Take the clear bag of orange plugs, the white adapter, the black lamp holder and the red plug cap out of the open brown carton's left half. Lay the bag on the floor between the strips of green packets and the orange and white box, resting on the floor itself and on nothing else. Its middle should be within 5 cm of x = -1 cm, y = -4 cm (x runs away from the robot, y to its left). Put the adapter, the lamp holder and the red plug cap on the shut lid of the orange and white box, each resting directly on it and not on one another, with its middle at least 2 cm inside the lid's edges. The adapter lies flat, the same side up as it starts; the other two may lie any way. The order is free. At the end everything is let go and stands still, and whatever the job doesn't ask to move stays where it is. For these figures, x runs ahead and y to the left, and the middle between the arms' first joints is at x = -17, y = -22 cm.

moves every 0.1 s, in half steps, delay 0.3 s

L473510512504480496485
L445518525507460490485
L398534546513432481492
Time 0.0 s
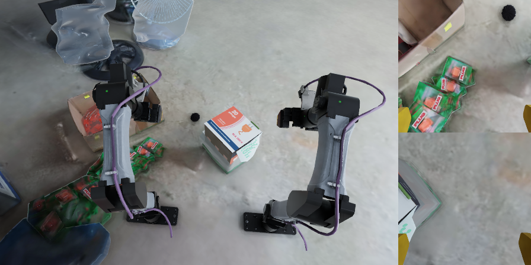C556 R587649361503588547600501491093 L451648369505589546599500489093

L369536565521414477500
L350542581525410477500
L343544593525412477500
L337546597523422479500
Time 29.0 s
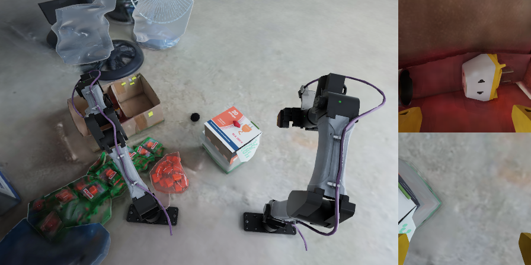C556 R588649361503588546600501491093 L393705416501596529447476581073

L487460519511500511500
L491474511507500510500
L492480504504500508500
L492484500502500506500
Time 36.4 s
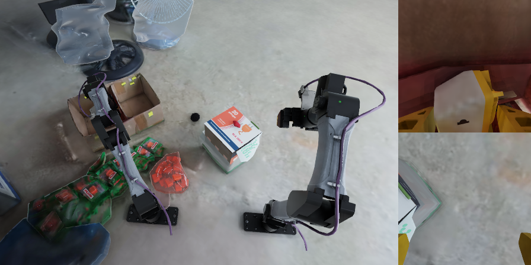C556 R588649361503588546600501491093 L391716426499596529450474583048

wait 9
L500478492502500500500
L501452484504498502500
L502400472510498505500
L504348462515498509500
L498296456525498515500
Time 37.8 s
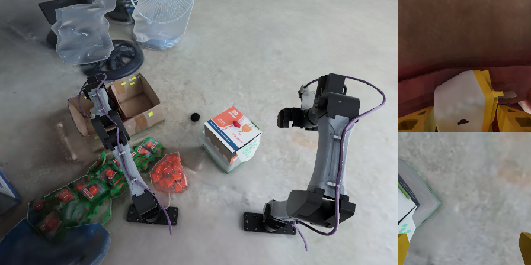C556 R588649361503588546600501491093 L392717425500596529450475583048

L493260454533498520500
L525272439529508518500
L558298431523516515500
L606348424511530509500
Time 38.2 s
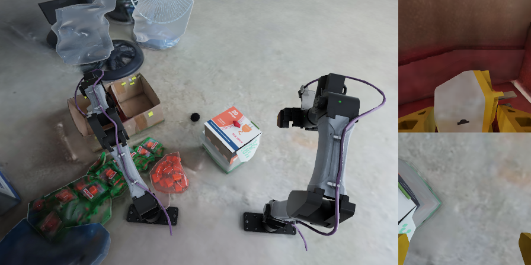C556 R588649361503588546600501491093 L393703420497595532450471582048

L640382426504540506500
L672408432500552502500
L685420434500558500500
L684424432504562500500
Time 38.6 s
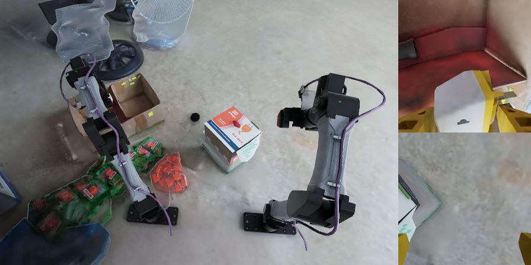C556 R588649361503588546600501491093 L402673408493591542458459581048

L680428428504564500500
L678428426506568502500
L678430424508570502500
L678438420508574500500
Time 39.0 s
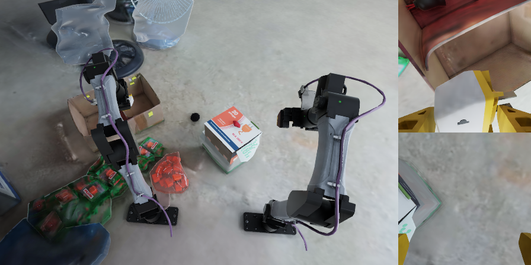C556 R588649361503588546600501491093 L428666401504592540480462590048

L678442418506578500500
L676452418506580498500
L676458416504582498500
L674460416504582498500
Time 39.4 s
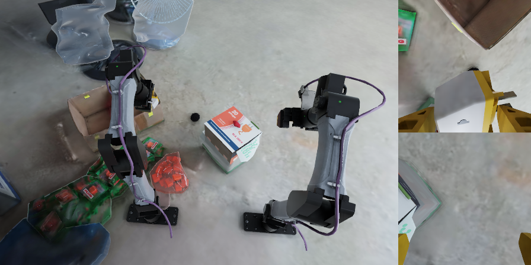C556 R588649361503588546600501491093 L457658392517591537514460591048

L672458416504582496500
L670462420506580496500
L668478424502578496500
L668496428498574498500
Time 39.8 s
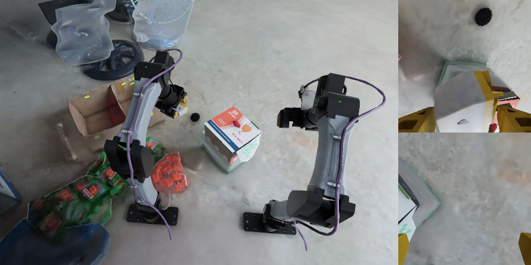C556 R588649361503588546600501491093 L486655381530592525551462577048

L666500431498570496500
L649510436496558498500
L631520441494550498500
L584540455488534505500
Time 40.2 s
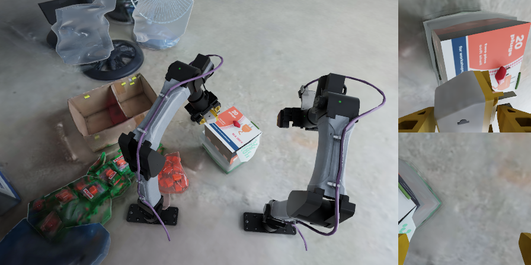C556 R588649361503588546600501491093 L515654370537592512578462549048

L546552471484520509500
L517546481484510509500
L503538488486506509500
L499536486486506507500
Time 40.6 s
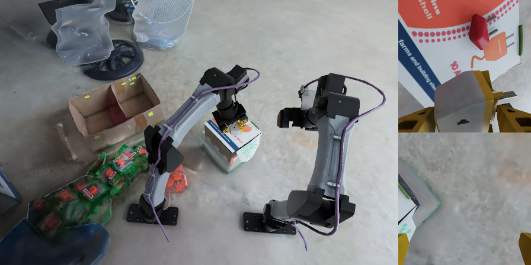C556 R588649361503588546600501491093 L536661362536593499589466530048

L497536488486506507500
L499524488488506505500
L501512490492506500500
L501502488494504498500
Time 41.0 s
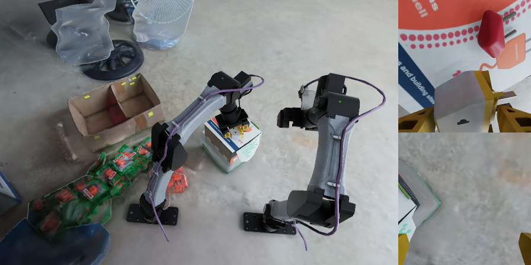C556 R588649361503588546600501491093 L536668362530595492591474531048

L501498488496504498500
L501498488496504498500
L501498490496504498500
L499500490496504498500
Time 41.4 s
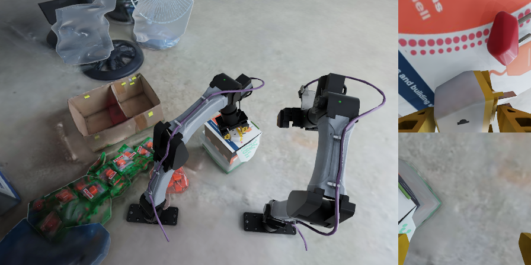C556 R588649361503588546600501491093 L536670362529595491592475531048

L499500490
L499500490
L500500492
L500500492
L500500492
L500500492
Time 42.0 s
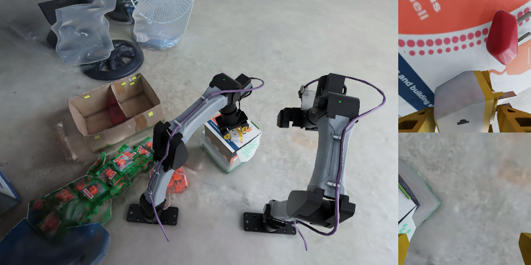C556 R588649361503588546600501491093 L536670362529595490592475530048

L500498494498500500516
L500496498500500500516
L500496500502500500511
L500494506
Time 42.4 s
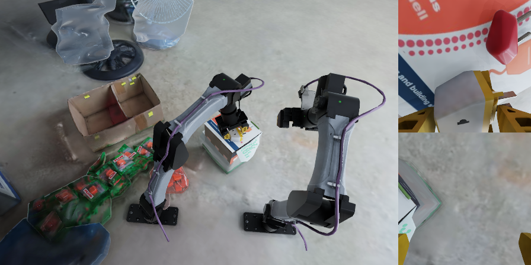C556 R588649361503588546600501491093 L537670361529595489592475530050

L493470510510498495500
L485448513515496489500
L473412518525492483500
L463378522535490474500
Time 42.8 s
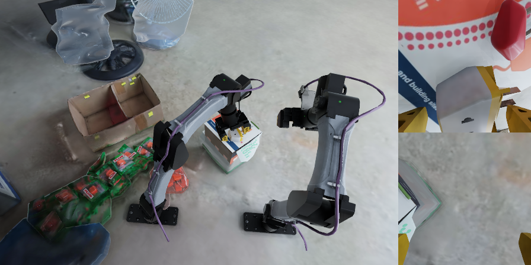C556 R588649361503588546600501491093 L537670360530595487592476530064

L424372530537480474500
L394382538535474478500
L354422542527468488500
L336462545520466495500
